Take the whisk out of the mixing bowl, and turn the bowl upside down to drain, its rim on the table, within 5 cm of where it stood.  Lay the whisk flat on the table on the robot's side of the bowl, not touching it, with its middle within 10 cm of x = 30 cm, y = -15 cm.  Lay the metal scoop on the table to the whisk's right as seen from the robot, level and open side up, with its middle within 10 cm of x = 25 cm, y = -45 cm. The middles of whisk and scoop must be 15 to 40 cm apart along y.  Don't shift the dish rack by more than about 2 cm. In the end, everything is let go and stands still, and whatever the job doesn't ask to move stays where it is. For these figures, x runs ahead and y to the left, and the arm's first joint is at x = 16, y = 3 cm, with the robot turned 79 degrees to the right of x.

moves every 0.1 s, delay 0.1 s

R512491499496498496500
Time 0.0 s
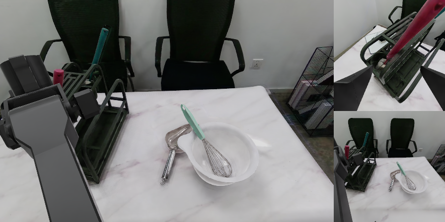C544 R431590335458563566583497555086

R525482497493497493500
R531476496492496492500
R530478496491496492500
R518486497494497495500
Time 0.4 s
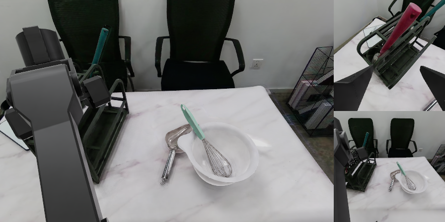C544 R441583335462572558581495559085

R506495498
hold
hold
hold
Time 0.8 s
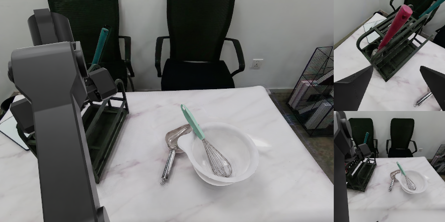C544 R444581334463576554579495561085

R502501502
R508503506500501498500
R517505512500500495500
R525508517499499492500
R533511521497499491500
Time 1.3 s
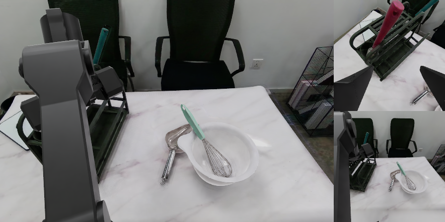C544 R449583338467577554579492560085

R542513523496499490500
R550515523496499490500
R556517520495499491500
R561518517494498492500
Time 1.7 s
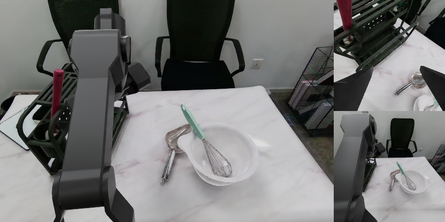C544 R467588347476584549577486562085

R565518513494498493500
R567518508494497495500
R567518502495497496500
R565518497496498497500
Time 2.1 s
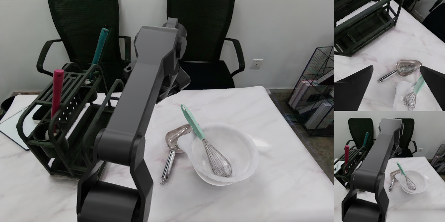C544 R493596351481589541574485566085

R560516492496498499500
R555515489497498500500
R547513487
R538510488499498500500
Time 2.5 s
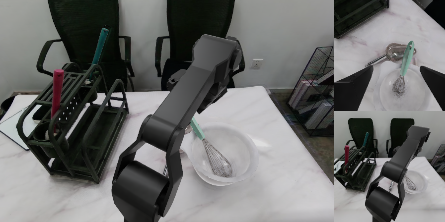C544 R517602348481591536572488568085

R528508490
R516504494
R506501498
hold
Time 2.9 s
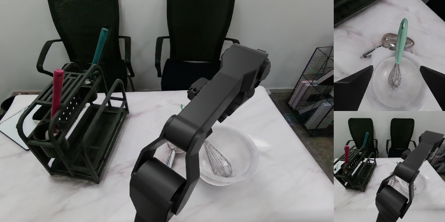C544 R527605345480591535571489570085

hold
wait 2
R498503505500500501495
R496507510499501501495
R496508512499501500490
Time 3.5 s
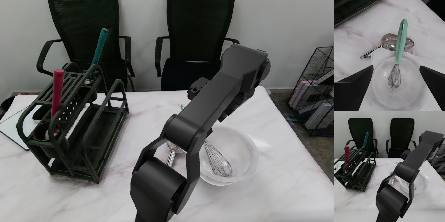C544 R526606346479591535571489570081

R496509512499501500493
R496508512500500500495
R497506507
R498506507499501501490
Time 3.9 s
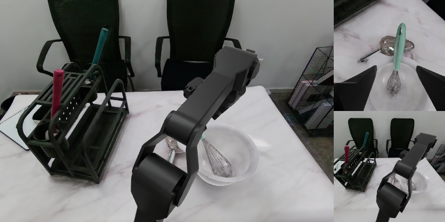C544 R525609350480592534571490569072

R497507509499501501495
R496508511499501500492
R497508510499501500493
R497507509499501500494
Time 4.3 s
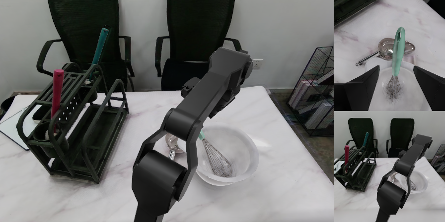C544 R523612354479592533572491569055

R498504506500501500506
R499505505500501500492
R499506505500500500495
R498507505
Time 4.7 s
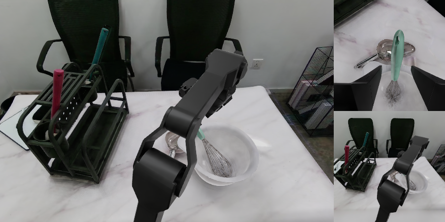C544 R522614356480592533573492568050

R498506504
R499504504
R499505504499501500500
R499505503
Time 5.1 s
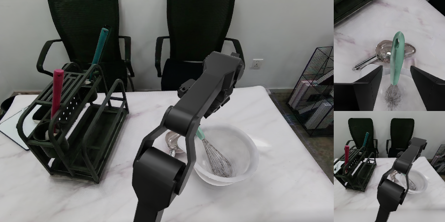C544 R521616358479592533573492568050

R499504502500501500495
R500504502500500500495
R500504502
R499504502
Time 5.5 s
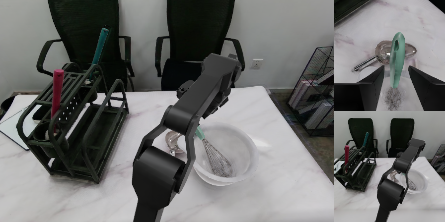C544 R521618359480592532573493568044

R499504502
R499504501500501500500
R500504501
R499505502
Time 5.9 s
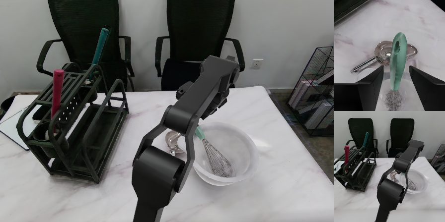C544 R521620359479592532573493567045

R499504502
R500504501
R500502501499500500495
R500501501499500500495
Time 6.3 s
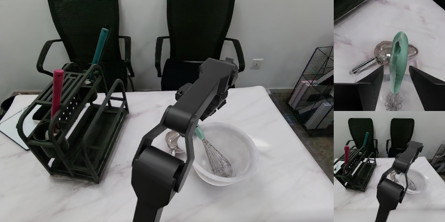C544 R520622360480592532574493567043

R500500500500500500490
R500500500500500500490
R500500500500501500490
R501500500500500500490
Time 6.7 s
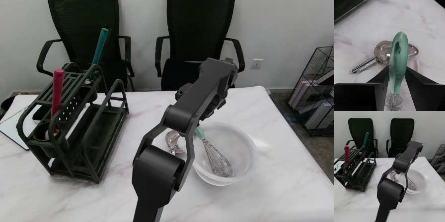C544 R520622360480593532574493567027

R501500499500500500490
R500500500500500500490
R500500500500500500495
R500500500500500500491
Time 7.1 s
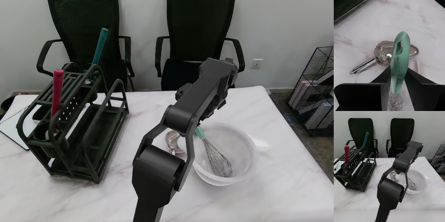C544 R520622360479593532574493567018

R500500500500500500495
R500500500500500500495
R500500500500500500495
R500500500500500500505
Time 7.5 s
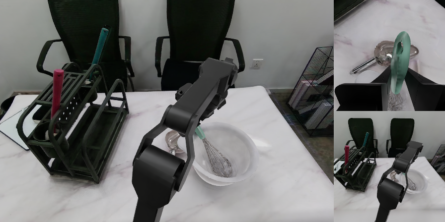C544 R520622360479593532574493567018

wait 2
R491479496497498496500
R481457492494495491500
R470449486497494486500
R467455481502496484500
R465459480505496483500
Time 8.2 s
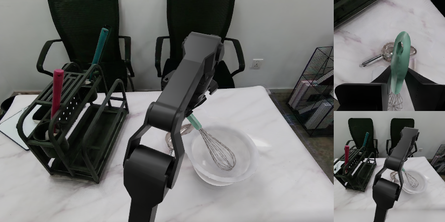C544 R512606356491596527568486572018

R464458479505496483500
R479476487503497490500
R494492496501499497500
hold
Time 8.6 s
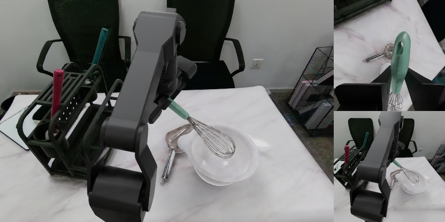C544 R501593350507594533560470574018

hold
hold
hold
R498501496
R495504486498499500500
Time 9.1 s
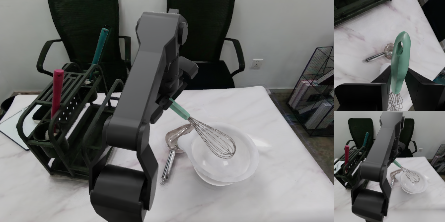C544 R502593350506594532560470574018

R491509473495499500500
R488513461493498499500
R486517453492498498500
R487521450492498498500
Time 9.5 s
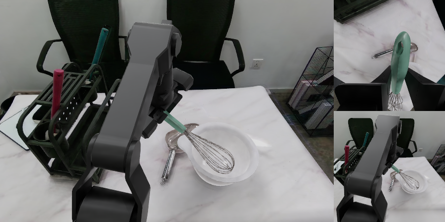C544 R498597338506596526558475577018

R489523450492498498500
R491523454493498499500
R493519464495498499500
R496512478497499499500
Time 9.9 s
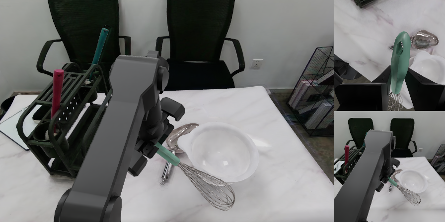C544 R493605319508598517556481581018

R499506491
R500501498
hold
hold
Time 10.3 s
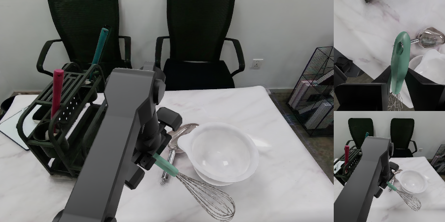C544 R493607315509598515554483582018

hold
R499505500499500500500
R497517501496498499500
R494534499492496497500
R491548496489494495500
R489556491488493494500
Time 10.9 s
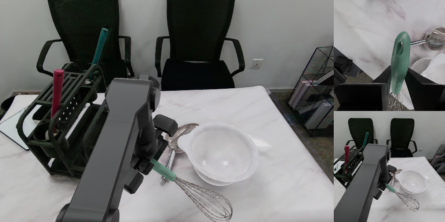C544 R491616314511599508550487585018

R489558485488492493500
R491556479488492493500
R494550477490492493500
R497538479492494494500
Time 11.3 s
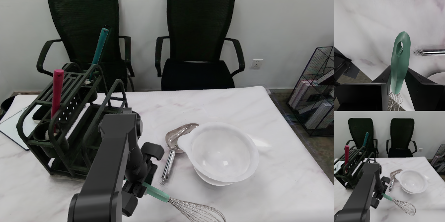C544 R487638307520598494539497592018

R499523486495496496500
R500509494
R500502499
hold
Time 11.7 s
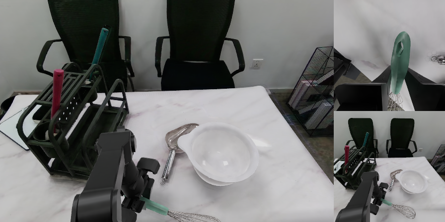C544 R487646302525596490535501594018

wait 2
R500504500
R500508501
R500510500
R500508500
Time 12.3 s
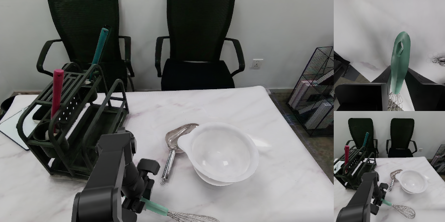C544 R487648303525596490535501594018

R500507499
R500507499
R500507499
R500505500
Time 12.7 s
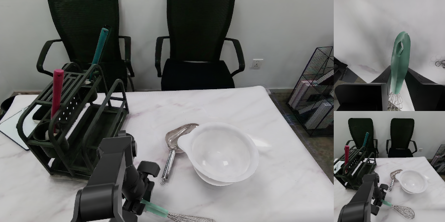C544 R487651302525596490535501594018

R500505499
R500505500
R500505499
R500505500
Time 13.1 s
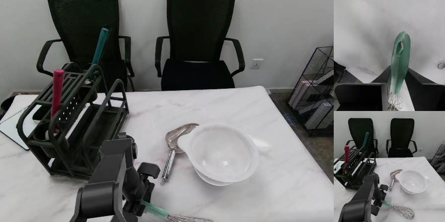C544 R487653302525596490535500594018

R500505499
R499505500
R499505499
R500505499
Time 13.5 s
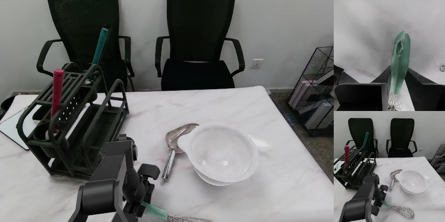C544 R487654302526596490535500594018

R500505499
R500504499
R499503499
R499501500
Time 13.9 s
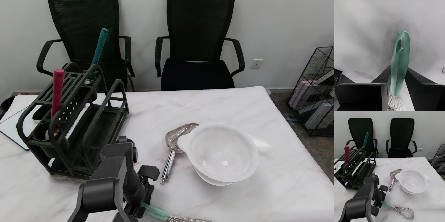C544 R486656302526596490535500594018

hold
hold
hold
hold
R500500500500500500529
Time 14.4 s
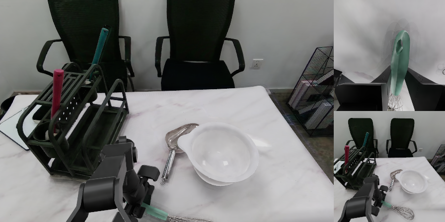C544 R486656302526596490535500594018

R500500500500500500529
R500500499500500500519
hold
hold
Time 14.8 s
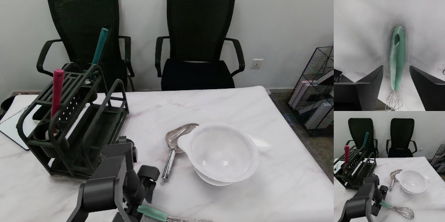C544 R486656302526596490535500594047

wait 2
R500479502
R500459505
R503454517500508500510
R507460528500515500510
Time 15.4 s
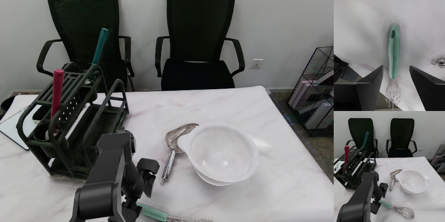C544 R486646304526596489536501593050

R509464536500518500512
R510465537499518500505
R506479522499511500500
R503493507500504499500
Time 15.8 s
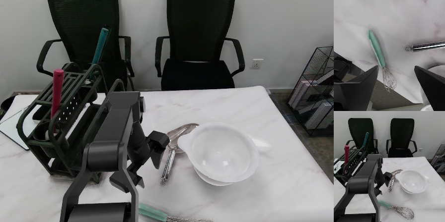C544 R490633318523596483556501583065

hold
hold
hold
hold
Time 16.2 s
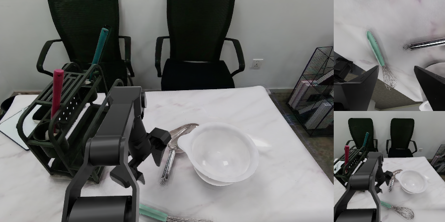C544 R490632318523596483558501582064

R500499503
R501497512502504501500
R503494525503507500500
R505493536505511500500
R507493544505513500500
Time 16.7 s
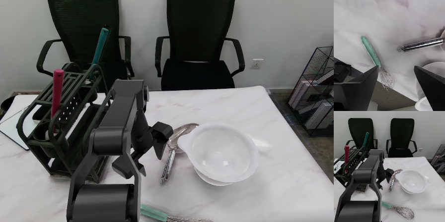C544 R491630325522596484563498578064

R509494549506515501500
R511497551507516501500
R512500549507517501500
R514502545506516501500
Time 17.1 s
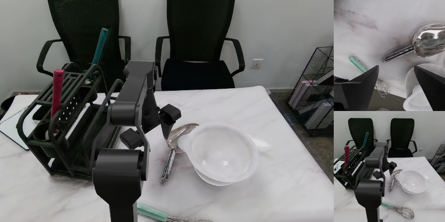C544 R494629345519597488578493563064

R514504540505514501500
R512506533505512501500
R510505524504509501500
R506504515502506500500
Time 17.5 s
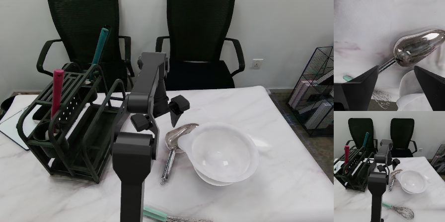C544 R499631359516598491588489546064

R502502506
hold
hold
hold
